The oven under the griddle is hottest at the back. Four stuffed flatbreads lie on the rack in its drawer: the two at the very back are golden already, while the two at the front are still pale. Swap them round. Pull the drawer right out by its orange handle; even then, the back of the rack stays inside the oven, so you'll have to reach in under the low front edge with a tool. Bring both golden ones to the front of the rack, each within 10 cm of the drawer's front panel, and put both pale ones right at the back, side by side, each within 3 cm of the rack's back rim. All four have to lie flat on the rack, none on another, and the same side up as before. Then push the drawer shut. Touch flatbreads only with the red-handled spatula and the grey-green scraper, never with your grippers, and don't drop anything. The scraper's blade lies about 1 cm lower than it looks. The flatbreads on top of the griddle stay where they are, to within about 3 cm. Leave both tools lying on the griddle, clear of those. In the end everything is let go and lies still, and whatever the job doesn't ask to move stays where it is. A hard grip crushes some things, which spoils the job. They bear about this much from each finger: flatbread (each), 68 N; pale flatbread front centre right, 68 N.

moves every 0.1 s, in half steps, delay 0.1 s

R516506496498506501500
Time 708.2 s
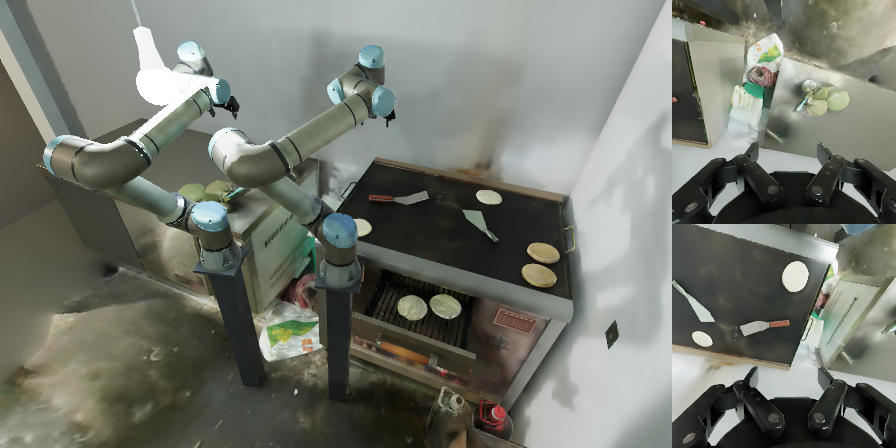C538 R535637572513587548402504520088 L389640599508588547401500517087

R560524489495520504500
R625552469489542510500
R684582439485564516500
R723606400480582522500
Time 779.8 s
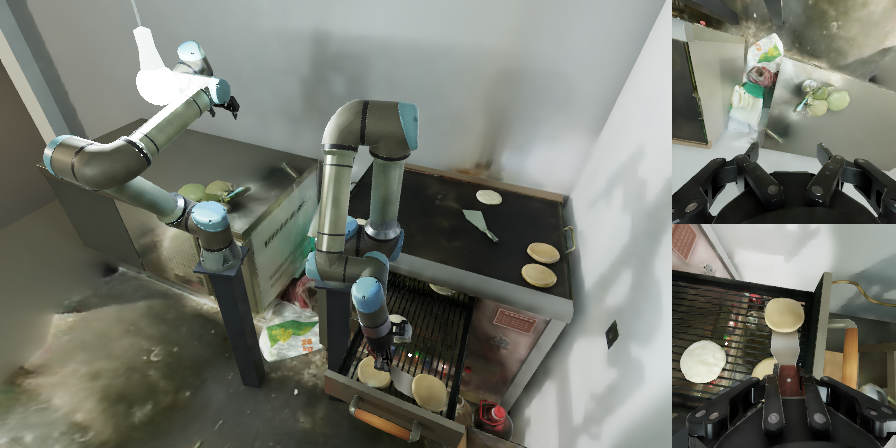C538 R535744392523597495476500403028 L389640599508588547401500517087

R481492507500500506490
R480492509500500506490
R471490515503500509490
R471490515503500509490
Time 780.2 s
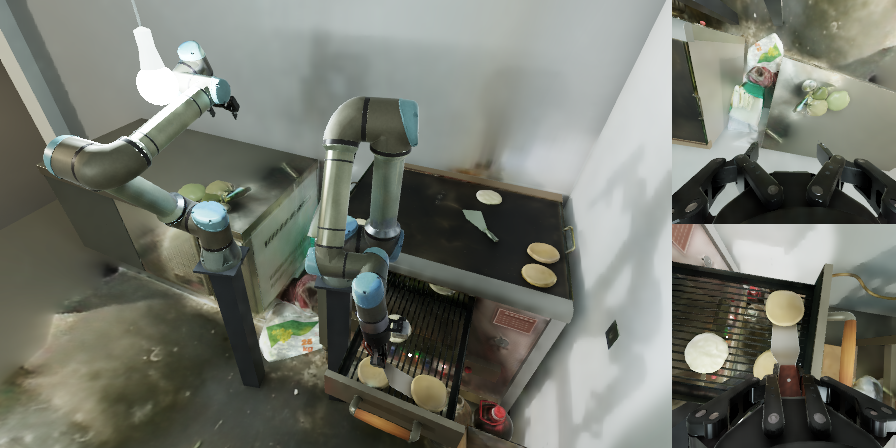C538 R532742394518598495476500403028 L389640599508588547401500517087

R471490515502500510490
R471490513502500510490
R475492513501500508490
R476488511
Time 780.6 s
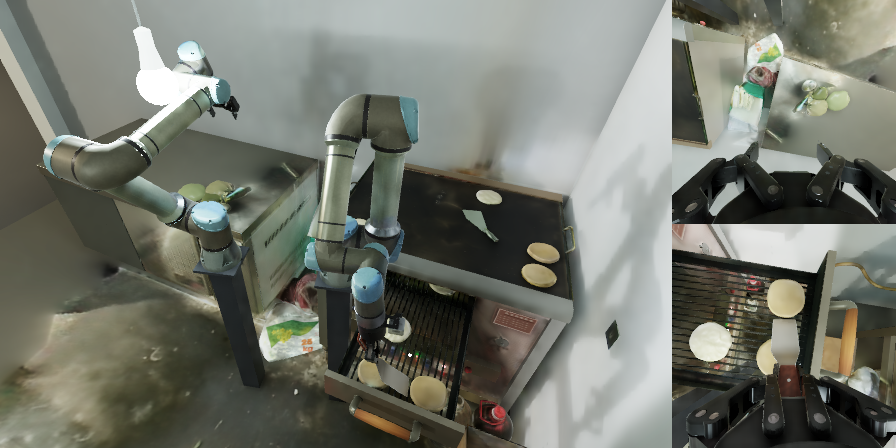C538 R526740397512599497476500403028 L389640599508588547401500517087

R477482508
R476478511
R478480510
R484476508
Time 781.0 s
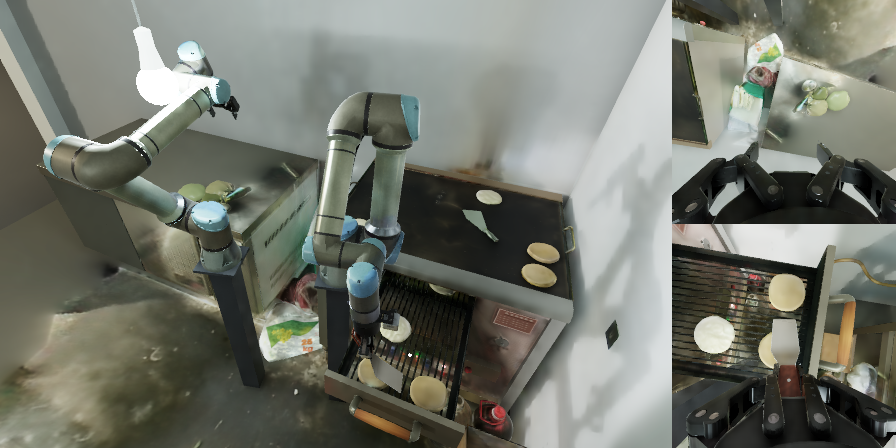C538 R522737399511599497476500403028 L389640599508588547401500517087

R489472506
R492468503
R492468501
R491474499
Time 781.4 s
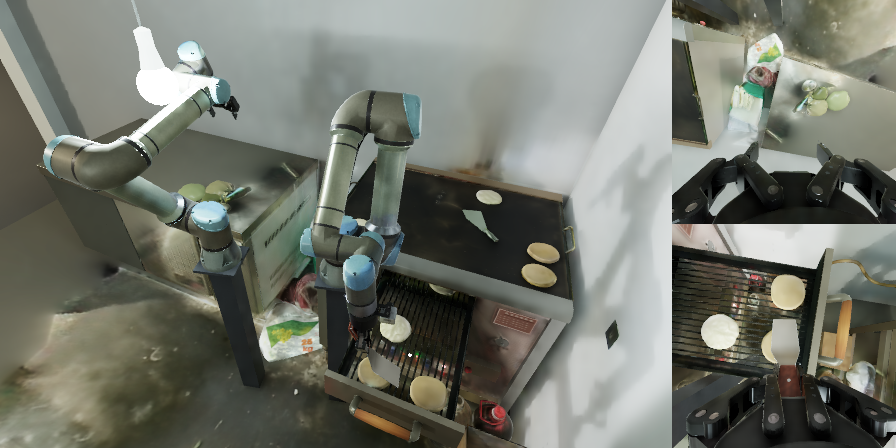C538 R520732400511599497476500403028 L389640599508588547401500517087

R493484498
R497494499
hold
hold
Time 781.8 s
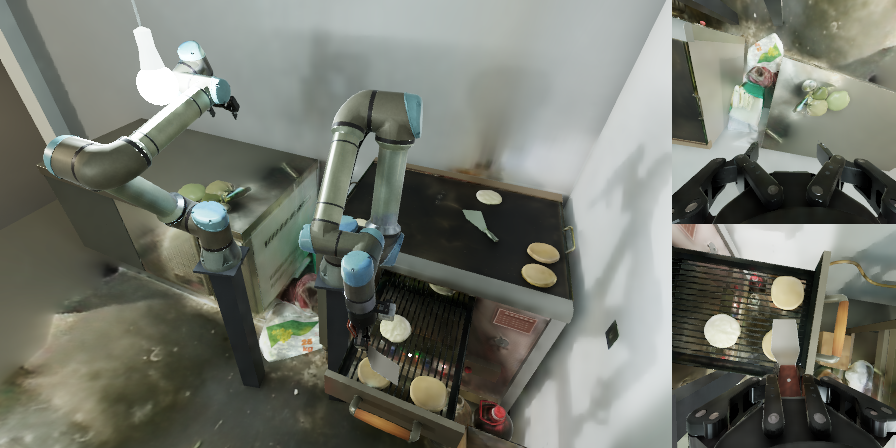C538 R519730400511599497476500403028 L389640599508588547401500517087

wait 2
R502500499501496502490
R504500501501488502490
R511500502499476503490
R516500503497464503490
R521500505495452504490
R524502506496444506490
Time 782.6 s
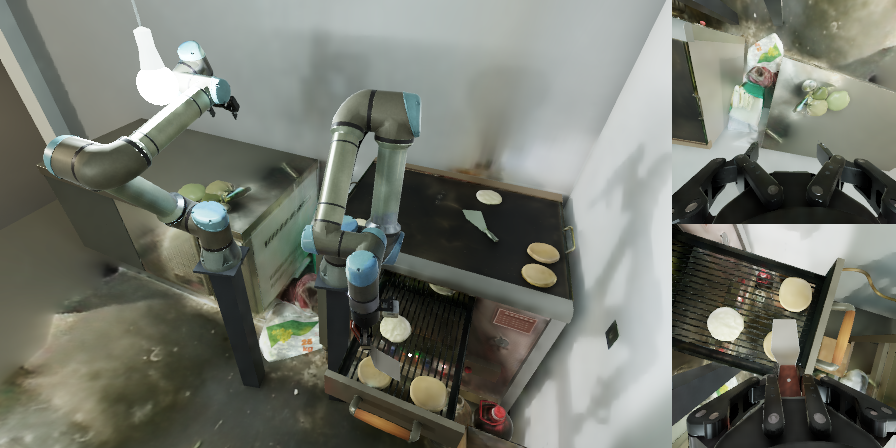C538 R521730400510599498488499401028 L389640599508588547401500517087

R527502509496436506490
R529502511498432507490
R531500510498428507490
R531500510498426507490
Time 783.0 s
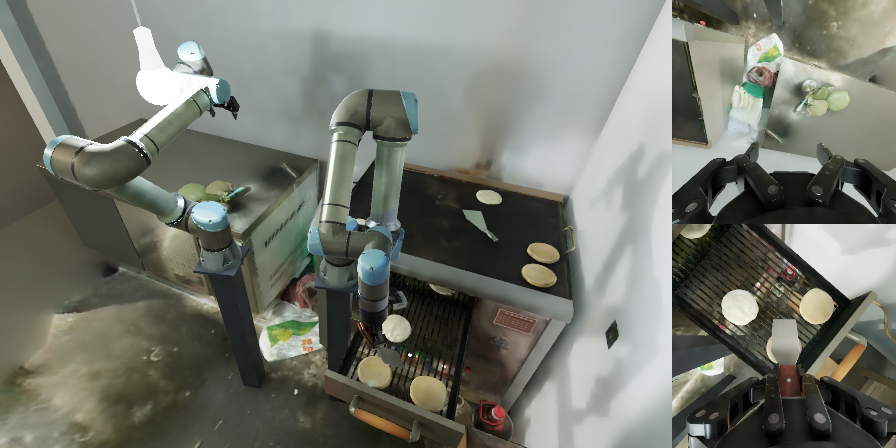C538 R526730402507600499533497405028 L389640599508588547401500517087

R531500510496426506490
R529500511496428506490
R529500511498432505490
R526502512500438506490
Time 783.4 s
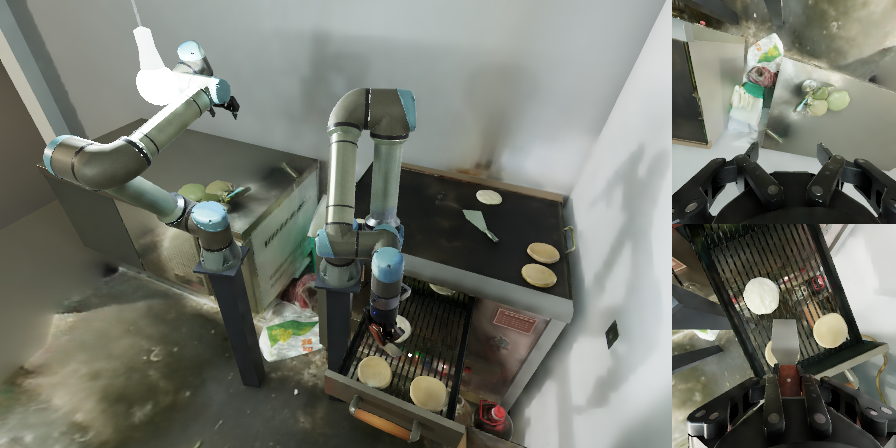C538 R532730404503600499572497430028 L389640599508588547401500517087

R522500509499446504490
R518500508499456504490
R515500505499466503490
R510500503499480503490
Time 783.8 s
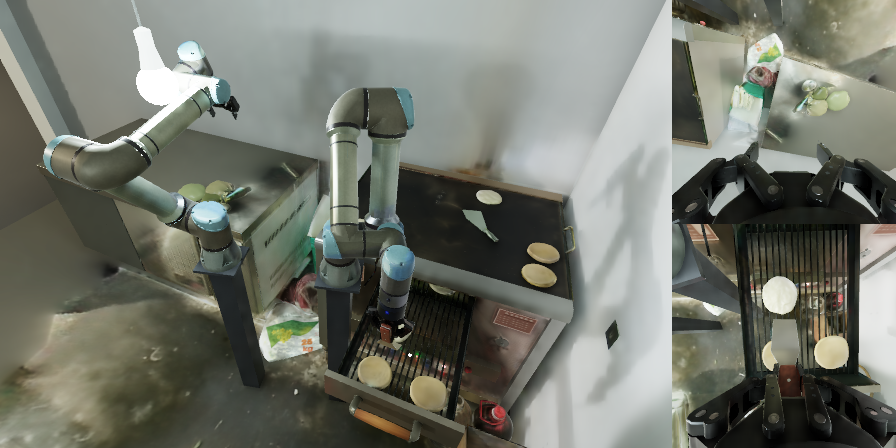C538 R536730406500600499591499458028 L389640599508588547401500517087

R504500501500490500490
hold
hold
hold
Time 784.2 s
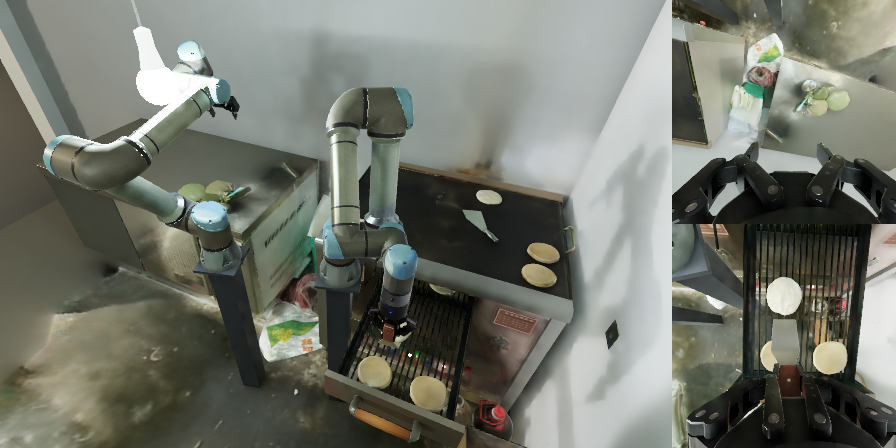C538 R537730406500600499593499464028 L389640599508588547401500517087

hold
R499512504
R503522508
R505532513
R505532513
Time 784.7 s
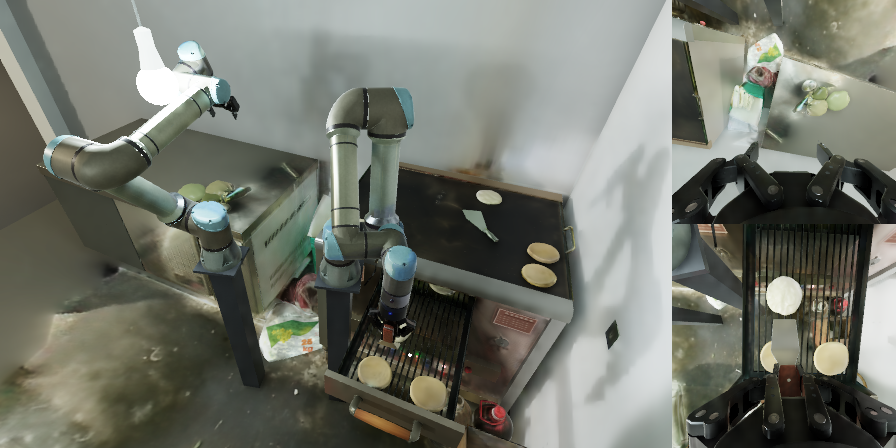C538 R537731406500600499593499464028 L389640599508588547401500517087

R503530514
R505518515
R508510521
R511504526
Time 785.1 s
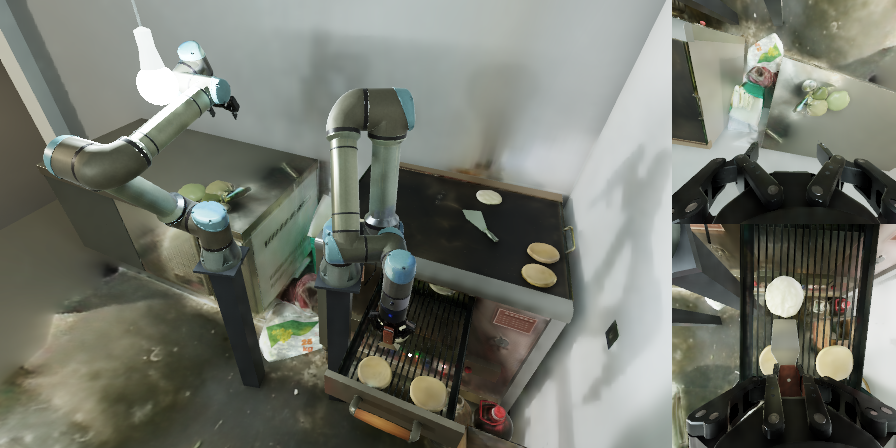C538 R538736409500600499593499464028 L389640599508588547401500517087

R511504530
R513502531
R512502534502500499490
R512502534
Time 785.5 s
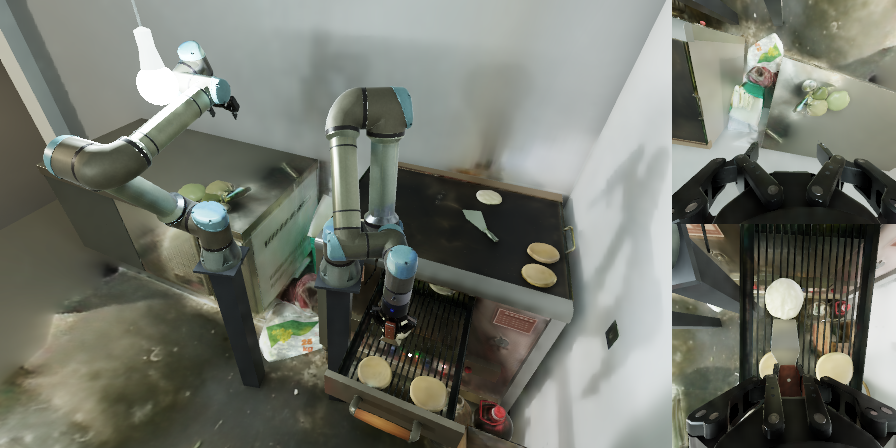C538 R540737414500600499593499464028 L389640599508588547401500517087

R512502534504500499490
R512504534
R510502526
R510502526
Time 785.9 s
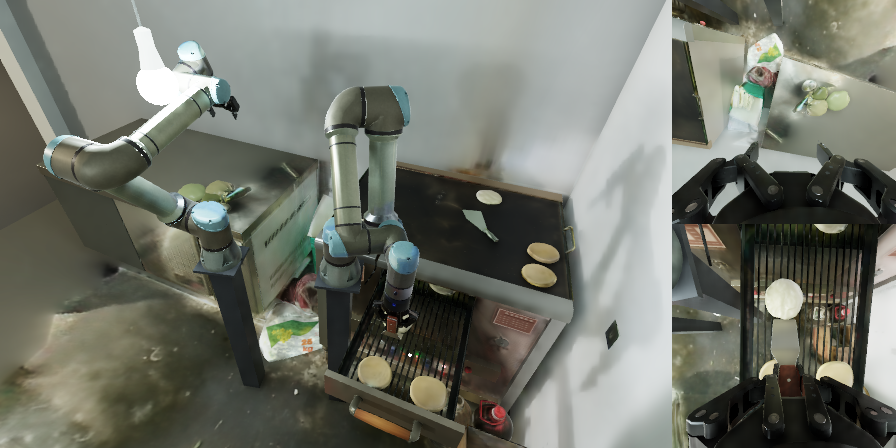C538 R542737419501600501593499464028 L389640599508588547401500517087

R512502528502500499490
R514504533
R512504534504500499490
R512502534
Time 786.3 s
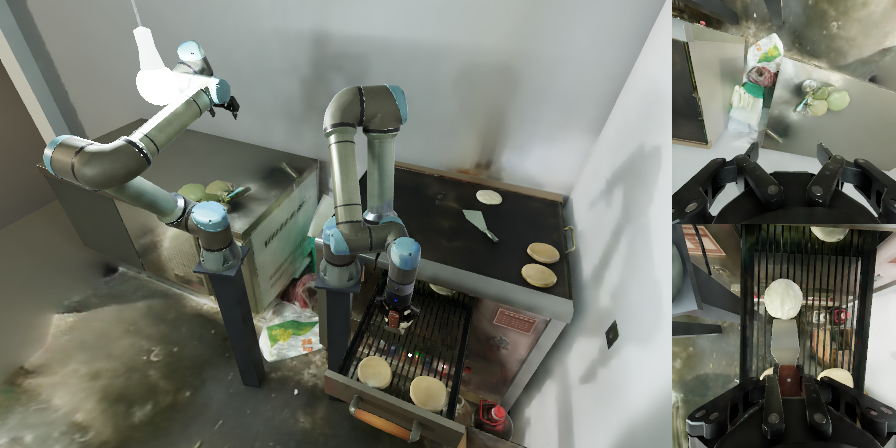C538 R544737424501600501593499464028 L389640599508588547401500517087

R512502534
R512502534502500499490
R510504526
R510504526
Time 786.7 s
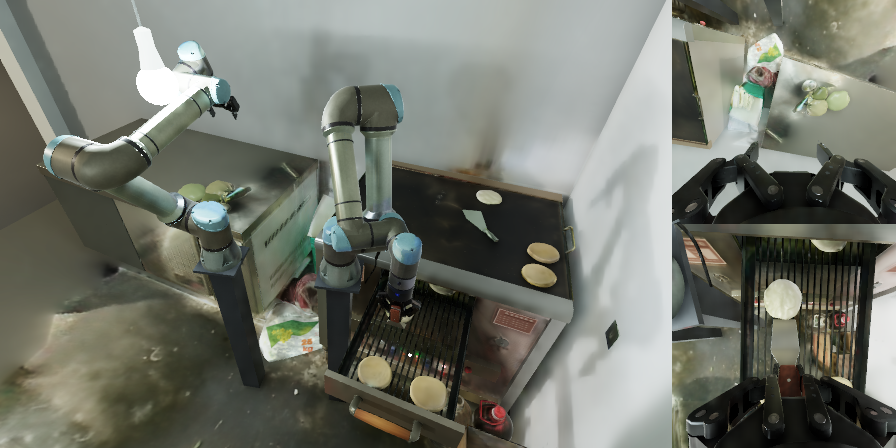C538 R546738430502600503593499463028 L389640599508588547401500517087

R510504528504500499490
R512502532
R512502532
R512502534
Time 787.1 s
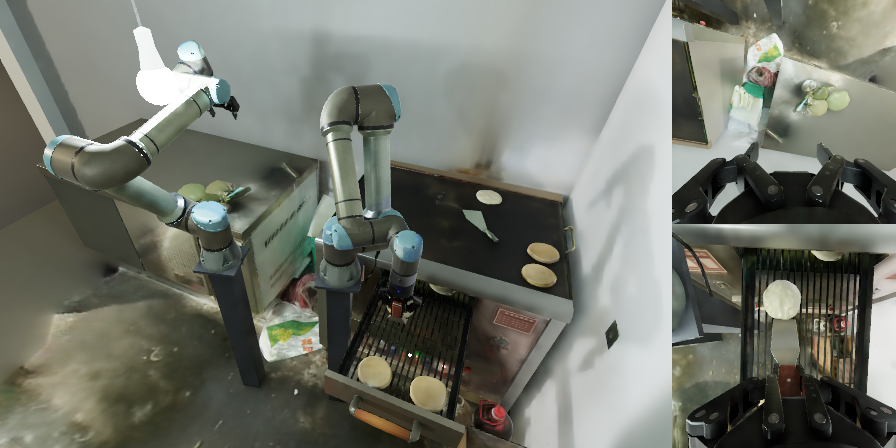C538 R548738434502600504593499463028 L389640599508588547401500517087

R512504534502500499490
R512504534
R510504526504500499490
R510502526
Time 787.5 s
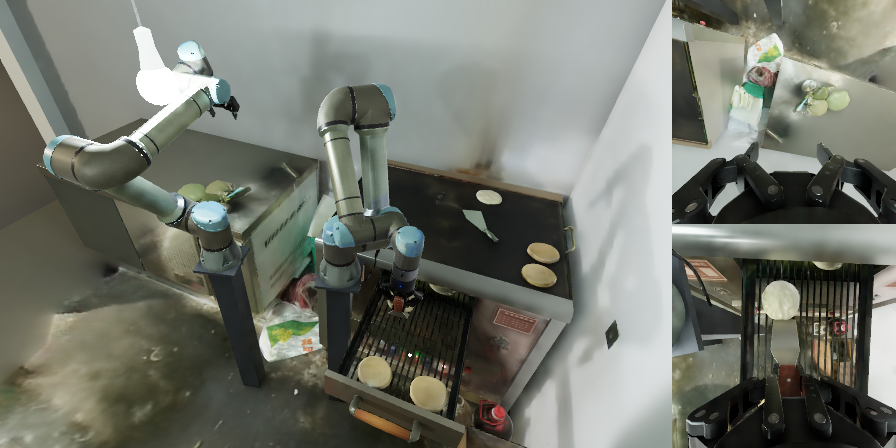C538 R550738440503600505593499463028 L389640599508588547401500517087

R510502528
R512502534502498499490
R512504534
R512504534
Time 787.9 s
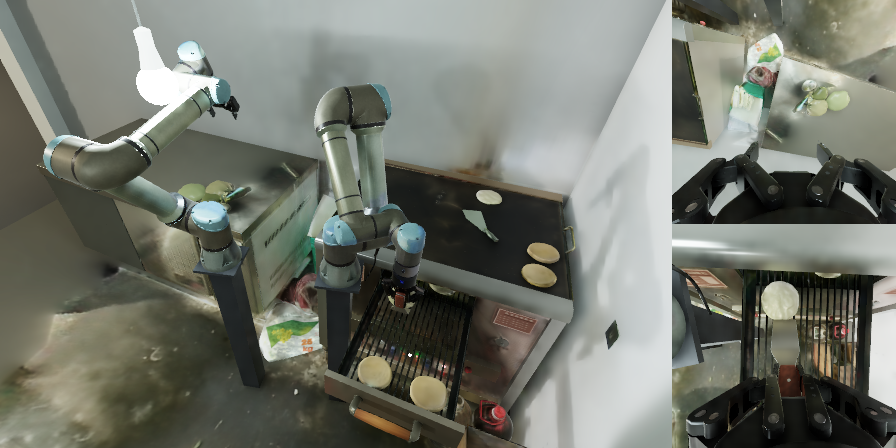C538 R552738445503600506593499464028 L389640599508588547401500517087

R512504534504500499490
R512504534
R507502525
R508502527
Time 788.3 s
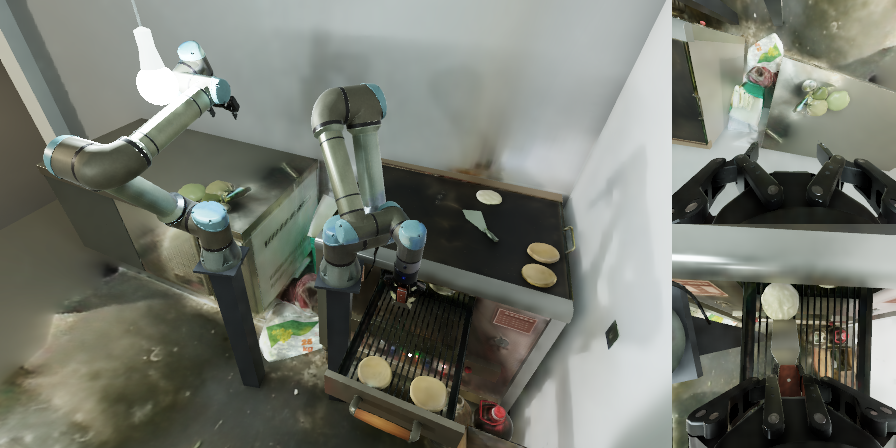C538 R554739450504600508593499464028 L389640599508588547401500517087

R508502529
R512504534504500499490
R512504532
R512504532
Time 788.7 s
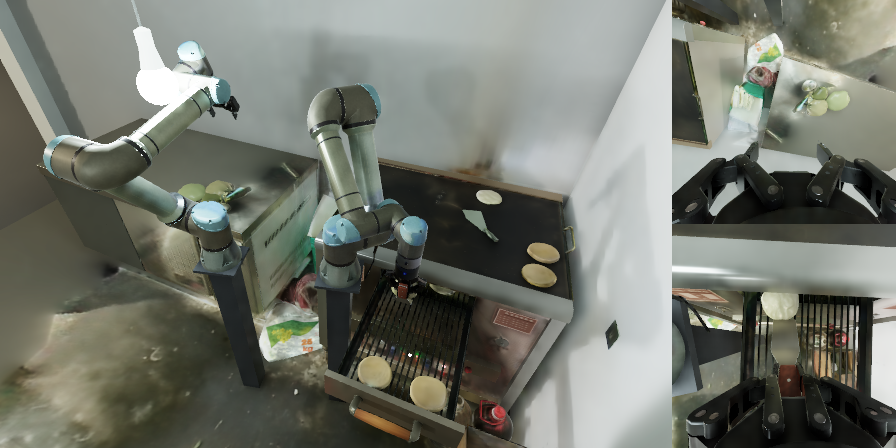C538 R556739455504600509593499464028 L389640599508588547401500517087

R512504534
R512504534502500499490
R510502526
R508502527
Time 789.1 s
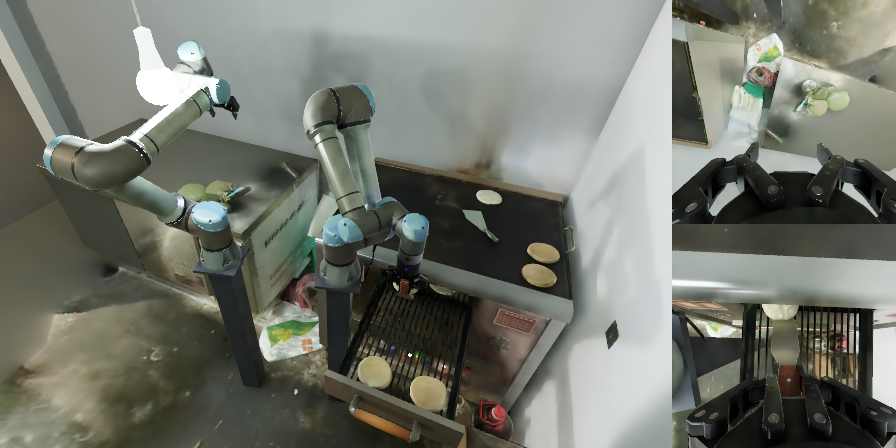C538 R558740461505599510593499463028 L389640599508588547401500517087

R508502529502500499490
R510504533
R512504532504500499490
R512504532
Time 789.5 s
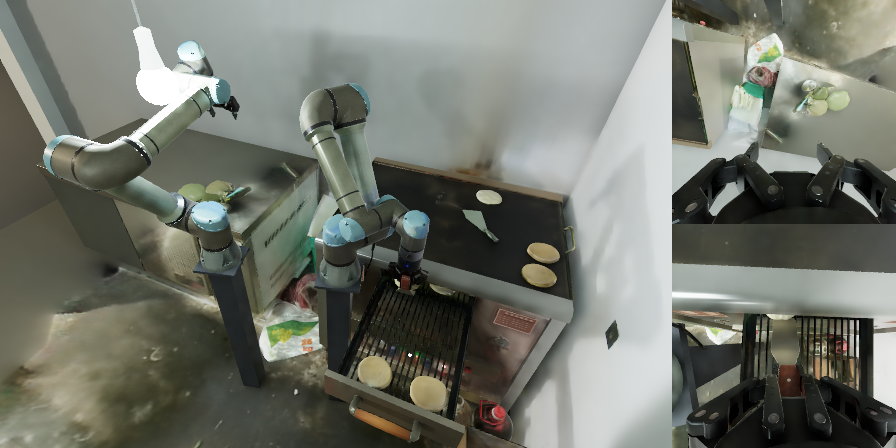C538 R560740465505599511593499463028 L389640599508588547401500517087

R512504534
R510504535502500499490
R508504527
R499500504
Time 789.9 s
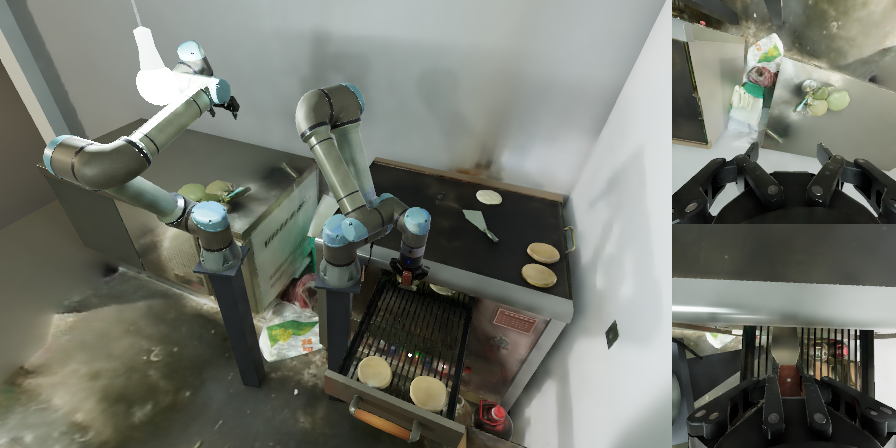C538 R562740471506599512593499463028 L389640599508588547401500517087

R492494484
R488492472
R489490470
R490492474
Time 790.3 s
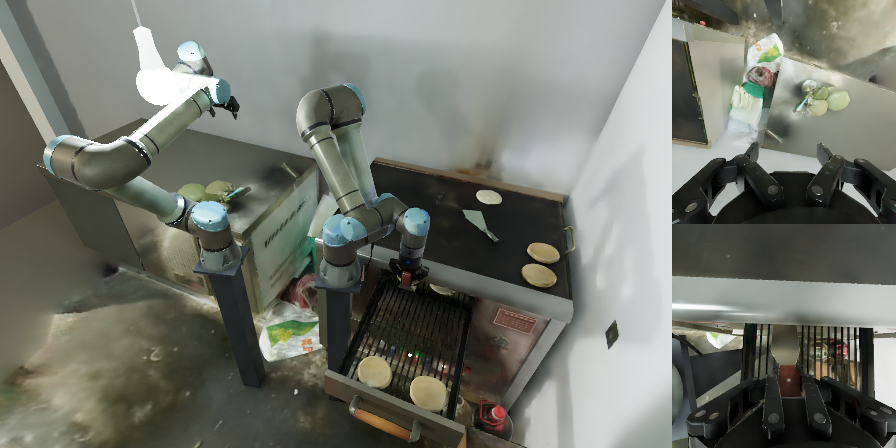C538 R561739469506599513593499463028 L389640599508588547401500517087

R492492477
R492494479
R492494479
R493494481
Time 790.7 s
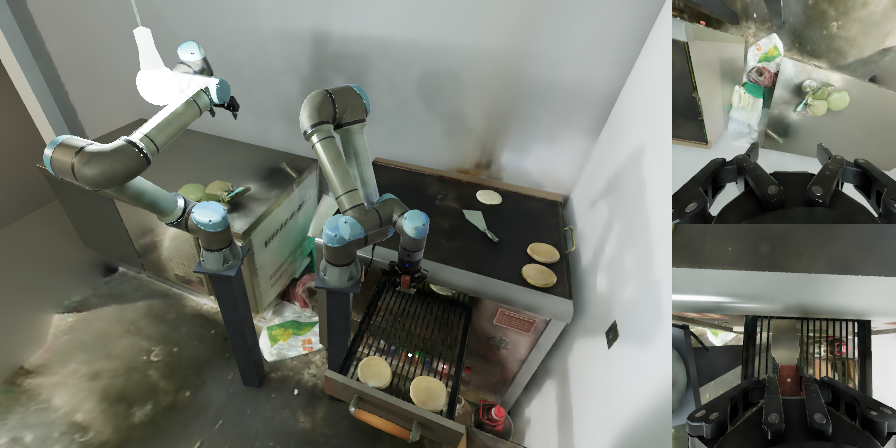C538 R560738464506599513593499463028 L389640599508588547401500517087

R494494483
R493496486
R493496486
R495496487
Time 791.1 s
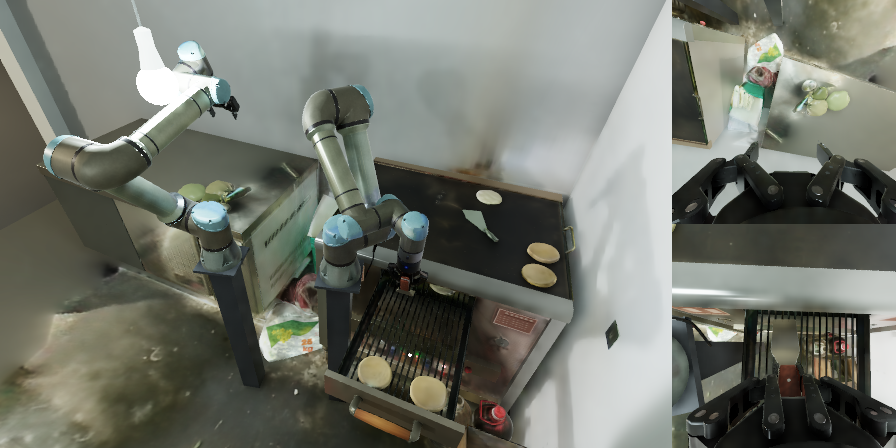C538 R558737461506599513593499463028 L389640599508588547401500517087

R497496491
R498486494
R497476497
R499468496
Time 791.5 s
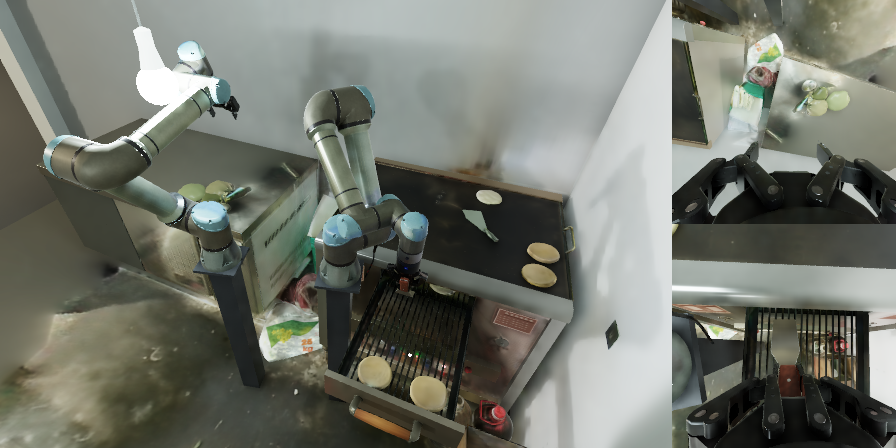C538 R558736460506599513593499463028 L389640599508588547401500517087

R499478498
R499490498
hold
hold
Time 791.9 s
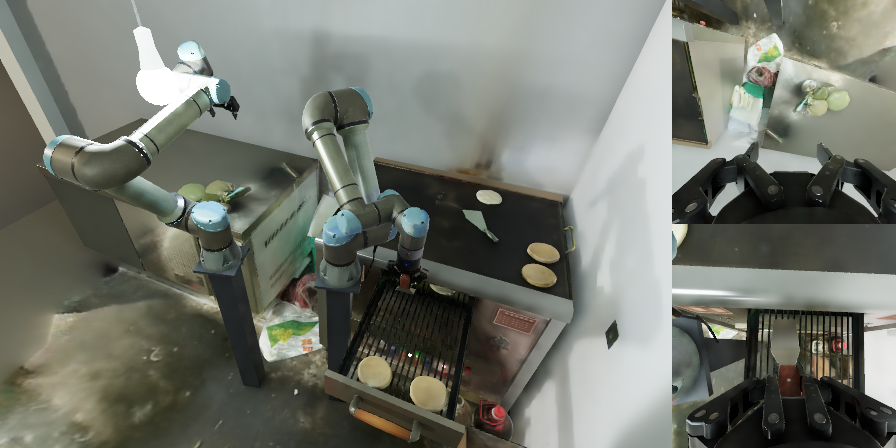C538 R558732459506599513593499463028 L389640599508588547401500517087

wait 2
R503496497504498501490
R508486487513496500490
R516470469523494500490
R522458449533494498490
R529452432543494495490
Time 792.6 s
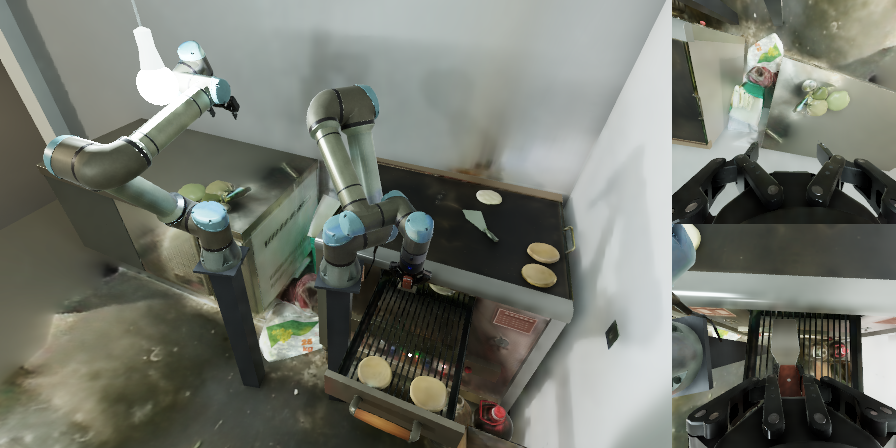C538 R559729456505597522594503466028 L389640599508588547401500517087

R529452415550494490490
R527456399552496485490
R523462387551498483490
R520472384548500480490
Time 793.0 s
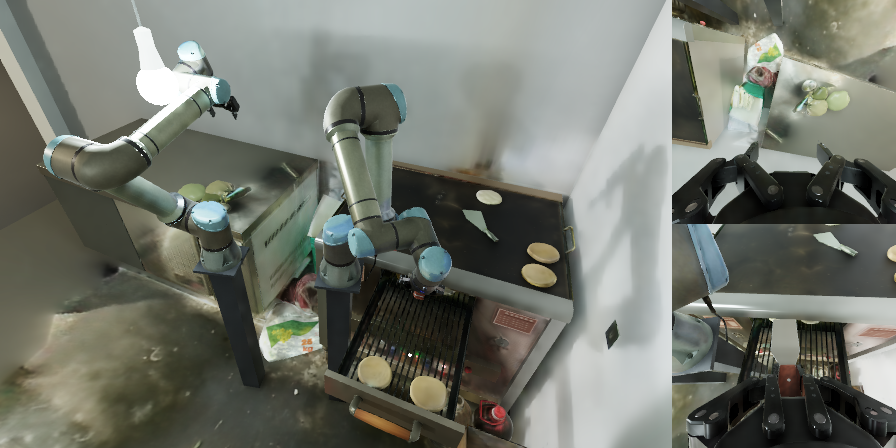C538 R564721443509588547595507470028 L389640599508588547401500517087

R512482387543502478490
R506490400537504478490
R501496421529506481490
R501500451519504489490
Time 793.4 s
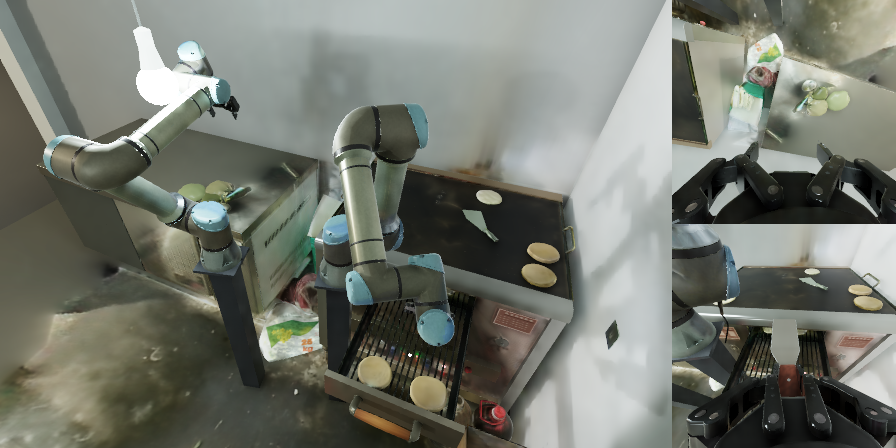C538 R566717420521567571595502470028 L389640599508588547401500517087

R500502477509502495490
R500502494
hold
hold
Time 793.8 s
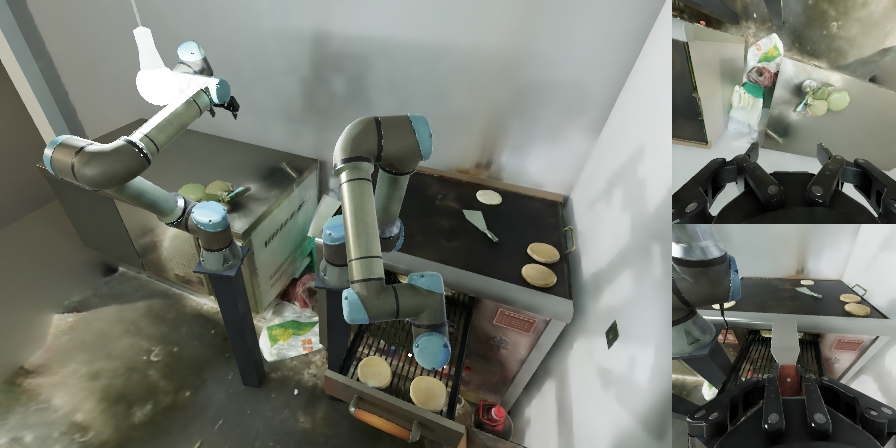C538 R566717416524562575595500469028 L389640599508588547401500517087

hold
R512502509
R539510537
R577518578500496500490
R611526624499492498490
R628528666501490497490
R627530709503490497490
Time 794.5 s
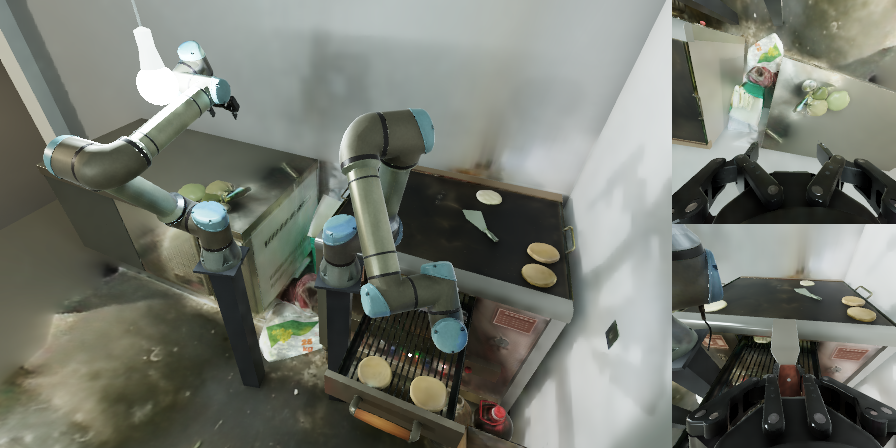C538 R581720431523562575596499472028 L389640599508588547401500517087

R612526744508488497490
R585522769509486497490
R551516781511486496490
R512510781514484497490
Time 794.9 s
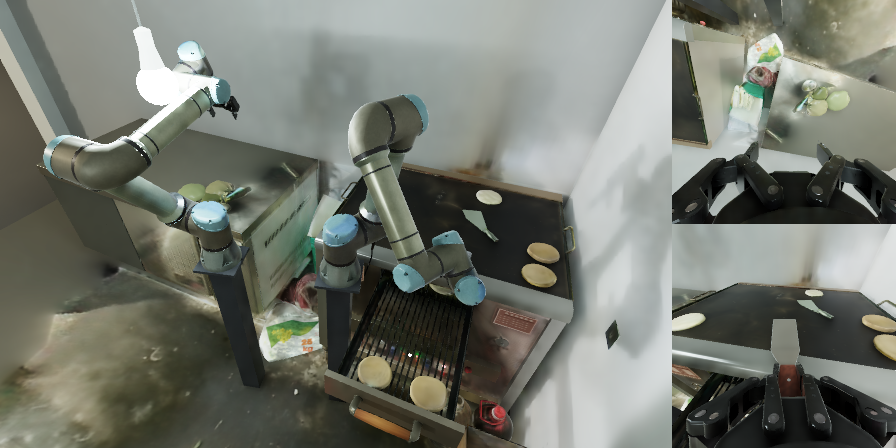C538 R600725476518558580598498479028 L389640599508588547401500517087

R480504762515484499490
R455500733515484501490
R444496691513488502490
R444494644511490500490
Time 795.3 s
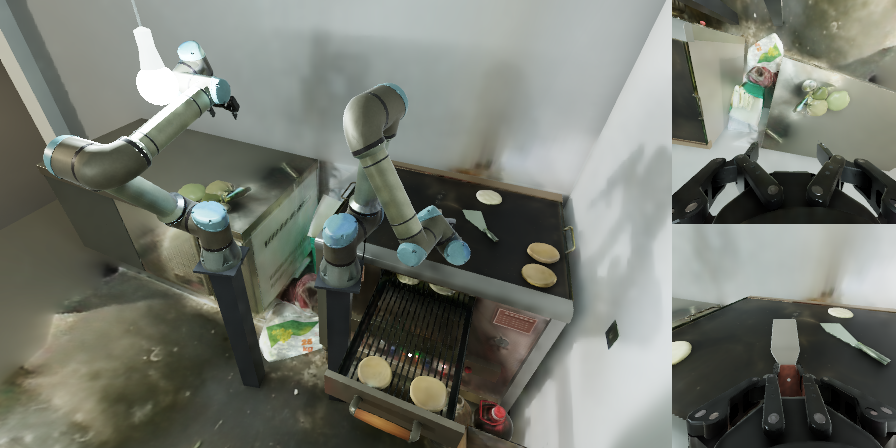C538 R597726522510550586599499489028 L389640599508588547401500517087

R461494586506494500490
R481498537
R496500508
hold
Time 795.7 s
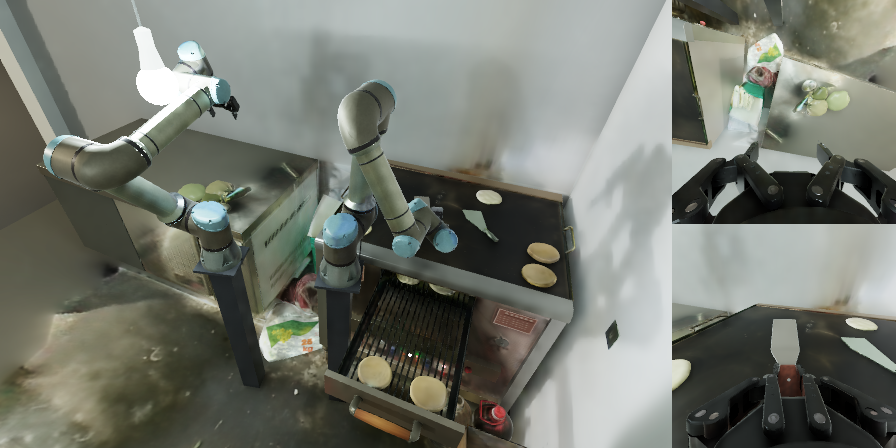C538 R590726537507547588600500492028 L389640599508588547401500517087

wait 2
R501512502
R501524502
R499532503
R498532501
